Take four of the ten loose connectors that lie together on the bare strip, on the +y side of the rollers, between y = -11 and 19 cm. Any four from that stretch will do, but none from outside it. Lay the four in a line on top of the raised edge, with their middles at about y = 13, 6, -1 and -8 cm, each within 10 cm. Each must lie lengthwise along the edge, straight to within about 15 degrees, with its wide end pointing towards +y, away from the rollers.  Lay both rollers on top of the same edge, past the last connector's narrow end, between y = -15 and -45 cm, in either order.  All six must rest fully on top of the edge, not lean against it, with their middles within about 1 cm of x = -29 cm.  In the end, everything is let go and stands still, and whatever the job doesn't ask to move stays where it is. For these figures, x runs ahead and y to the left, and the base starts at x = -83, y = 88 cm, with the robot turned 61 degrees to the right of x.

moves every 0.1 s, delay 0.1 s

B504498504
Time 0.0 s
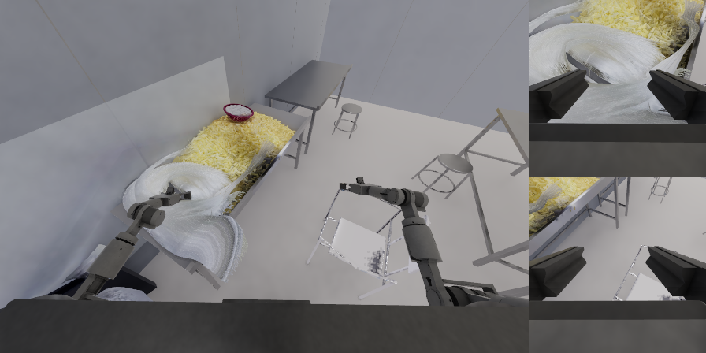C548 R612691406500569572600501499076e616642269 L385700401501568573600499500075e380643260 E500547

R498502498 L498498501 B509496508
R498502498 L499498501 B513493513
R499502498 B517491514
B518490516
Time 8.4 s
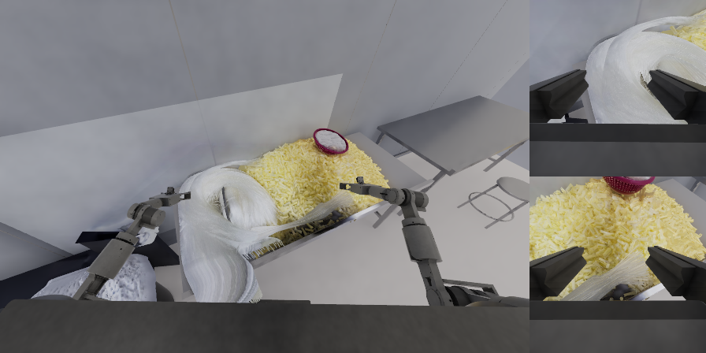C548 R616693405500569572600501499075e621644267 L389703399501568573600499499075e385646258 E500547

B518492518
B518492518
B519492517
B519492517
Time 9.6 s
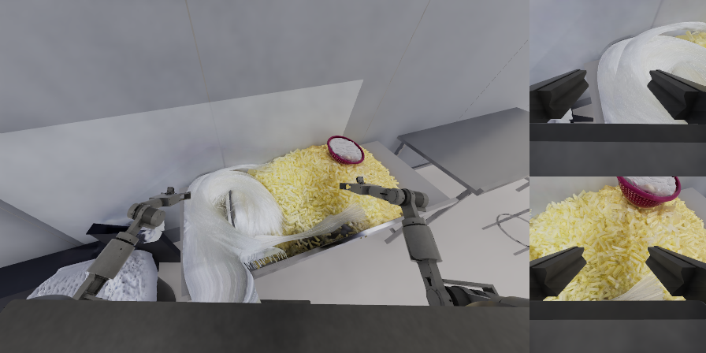C548 R611689406500569572600501499075e615640269 L384699401501568573600499499075e379642260 E500547

B518492518
B518492517
B514494513
B510496508
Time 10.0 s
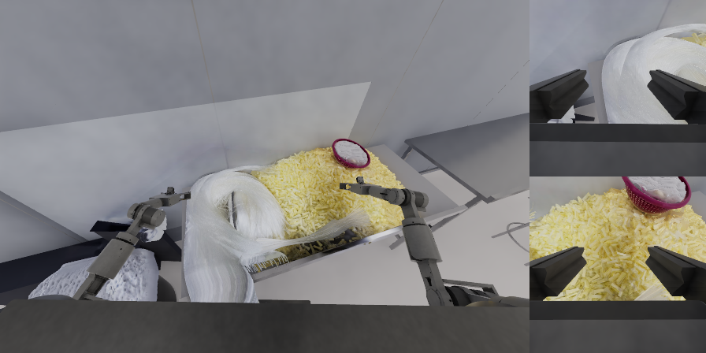C548 R613691409499569572600501500075e620642270 L387701400500568573600499501075e384644258 E500547

B506498505
hold
hold
hold
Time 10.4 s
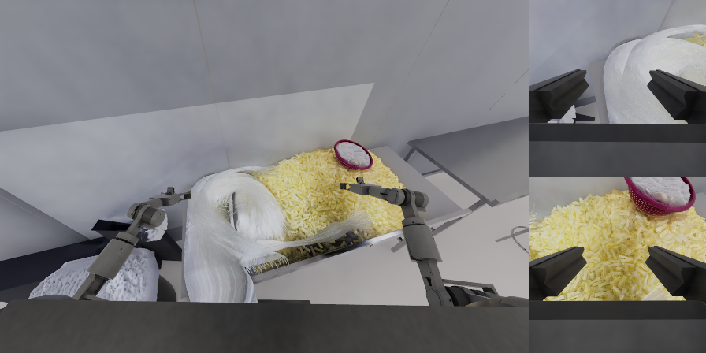C548 R614691407499569572600501500075e620642268 L387701399501568573600499500075e384644258 E500547

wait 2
R493518484497499499500e501502489
R472560439491495497500e504505460
R452600384484490496500e507505428
R470566419489493497500e504502452
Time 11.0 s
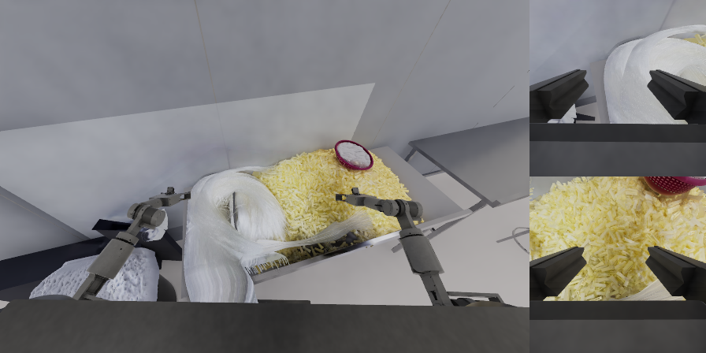C548 R603713383497578563600498507075e621642255 L387701399500568573600499501075e384644258 E500547

R467563403488493498500e504497448
R455571372485491499500e505491433
R464556390487492500500e503491447
R486520455495497500500e502495478
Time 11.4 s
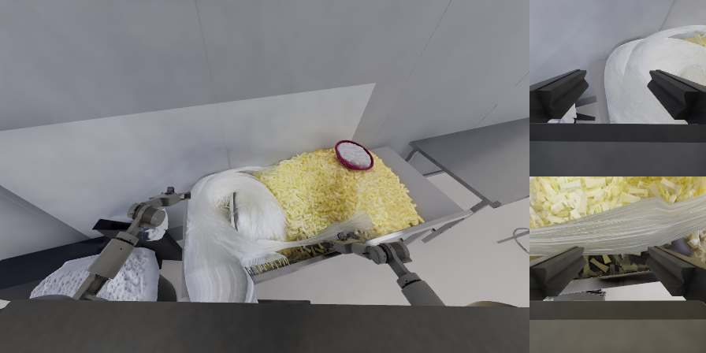C548 R587739338492588547598500518075e622641234 L388701400501568573600499500075e384644259 E500547

R498503492
hold
hold
hold
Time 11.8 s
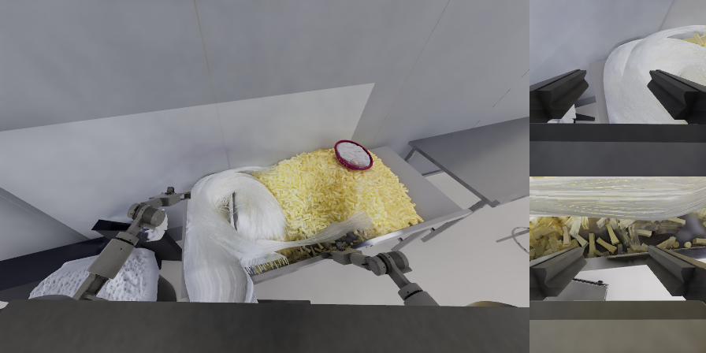C547 R584736337492588546598500518075e619637230 L385697402501568573600499500075e380640261 E500547

R495504502501500501500
R491508505503500501500
R491508506503499500500
R490507505503499500481
R489506506503500501481
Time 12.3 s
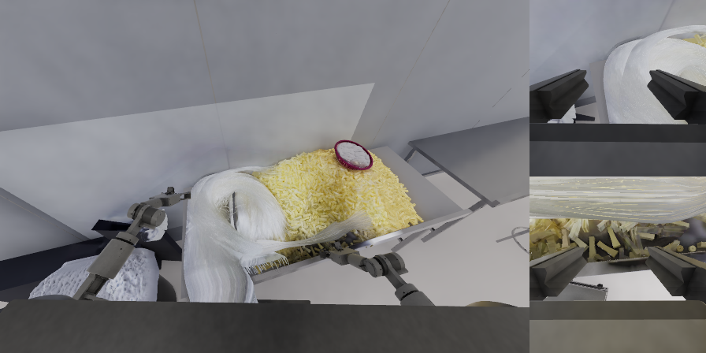C547 R581739340492586550598499518072e617637231 L385697402501568573600499500075e380640261 E500547

R488506506503500501485
R492504505
R492504504502499501474
R490505506503499501473
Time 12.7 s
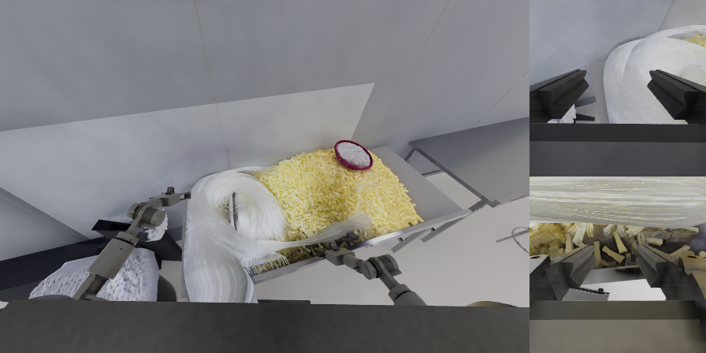C547 R578741342490584553598499519047e614638232 L385697402501568573600499500075e380640261 E500547

R489506506502500500480
R491504505501500500500
R493503505502499501500
R493504505503499501500
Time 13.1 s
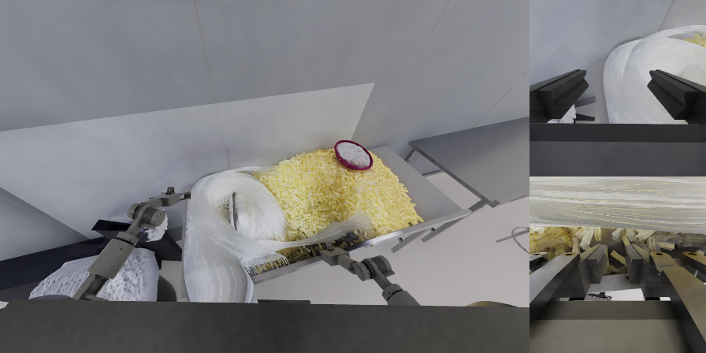C547 R573743344489582556598500519025e612638234 L385697402501568573600499500075e380640261 E500547

R493505505503499501500
R493504504503499501500
R494503503503500500500
R496502502
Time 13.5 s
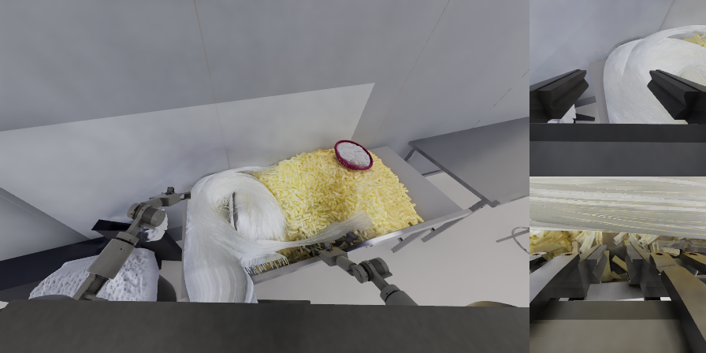C547 R571745346488580559598499521025e611639235 L385697402501568573600499500075e380640261 E500547

R496503502502500501500e503501503
R496504503503499501500e505501504
R498504502503498500500
R497503502502499501500
